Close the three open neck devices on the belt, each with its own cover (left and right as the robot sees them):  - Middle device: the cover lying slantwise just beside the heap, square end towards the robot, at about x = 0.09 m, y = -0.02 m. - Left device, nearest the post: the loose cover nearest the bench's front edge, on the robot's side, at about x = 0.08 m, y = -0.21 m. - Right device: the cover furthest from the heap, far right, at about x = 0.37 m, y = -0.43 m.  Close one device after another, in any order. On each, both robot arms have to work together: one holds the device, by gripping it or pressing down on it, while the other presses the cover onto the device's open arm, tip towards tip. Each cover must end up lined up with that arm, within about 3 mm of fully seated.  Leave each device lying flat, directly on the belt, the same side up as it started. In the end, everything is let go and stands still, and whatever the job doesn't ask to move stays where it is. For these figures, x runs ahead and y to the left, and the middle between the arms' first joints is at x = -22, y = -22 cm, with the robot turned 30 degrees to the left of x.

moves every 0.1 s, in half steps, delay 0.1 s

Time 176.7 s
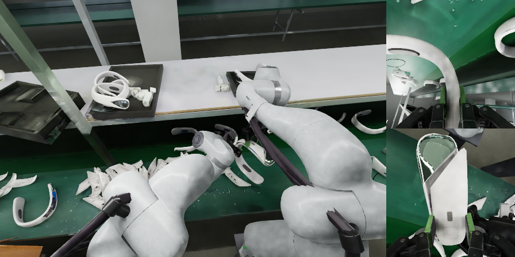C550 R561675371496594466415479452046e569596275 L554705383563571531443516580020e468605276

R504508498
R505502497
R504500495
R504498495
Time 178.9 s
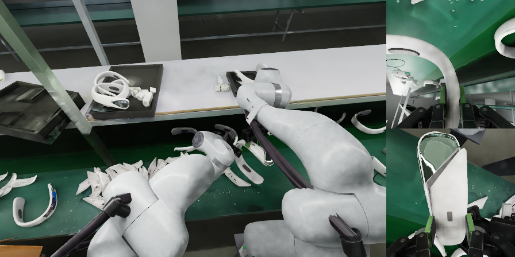C550 R562676370496595468415479451046e569596274 L554705383563571531443516580020e468606276

R511498508
R508498507
R506498508
R506498506501500497490
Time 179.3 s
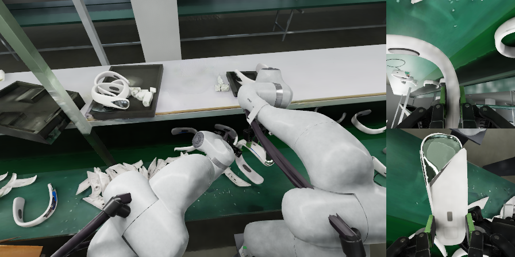C550 R563676370496595468415480451046e569596274 L554705383563571531443516580020e468606276

R506498506502500495490
R503500505506498490490
R502502504509496484490
R501504502513496482490e481502474
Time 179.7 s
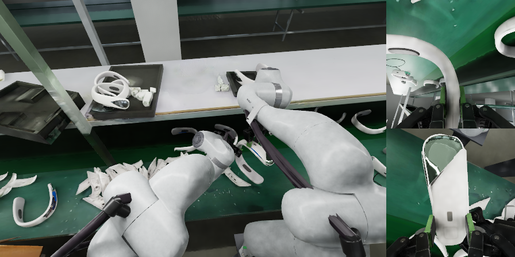C550 R564676371499595468416482449046e569596274 L555705384563571531442516580020e468606276

R500504500515498481490e479502466
R500504496514500484490 L500502496
R502504492511502487490 L502502495
R502504492510504493490 L501502493
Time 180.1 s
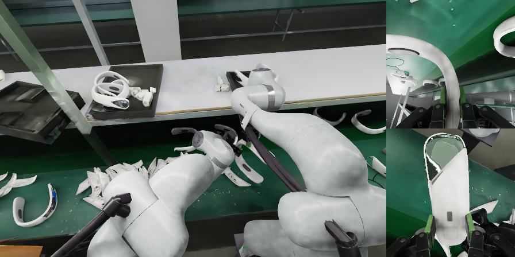C550 R563676372507596472417490446046e567596273 L554705384563571532442516580020e468606276

R502504490507506496490 L501502493
R502504490507506496490 L502502495
R500506491505506497490 L500502496
R500504491505504497490 L500502496
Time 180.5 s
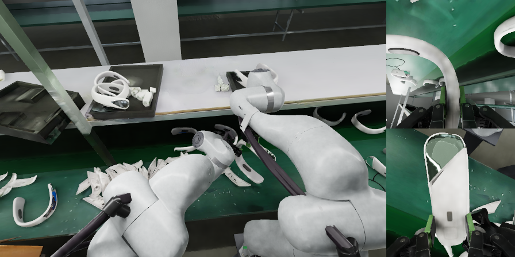C550 R564676372509596474416493446046e567596270 L554705384563571531442516580020e468606276

R499504494
R499502494
R498502496
L498498501
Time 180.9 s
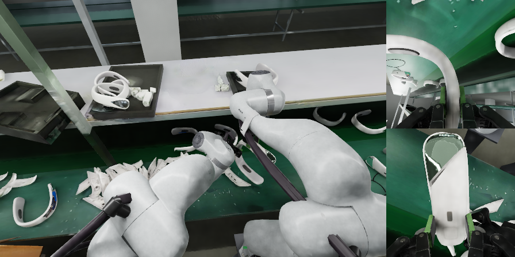C550 R564677371510597476415495447046e566596268 L555706383563571531443516580020e468606276

L496496502
L497496504
L497496504
L497496504
L497496504
L497496504
L499496503
L499496503
L498496501
R499500498498500501514
R499500498498500501510
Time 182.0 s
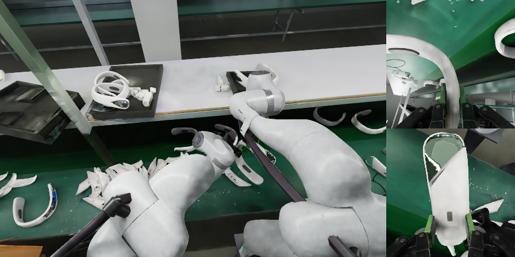C550 R564677371510597476415495447046e566596268 L554706383563571531443516580020e468605276

R499500498498500501510
R500500500498500501505
R499498503 L500504500
R498498505 L499512498
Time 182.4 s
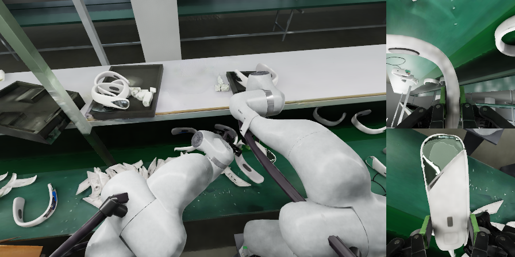C550 R564677370510596475415495447056e566596268 L554704384564570531443516580020e467605276

R498498505 L499514498
R498498505 L499514498
R498498505 L499514498
R498498505 L499514498
R498496505 L501512497
R498486508 L501512497
R497476511 L502510499
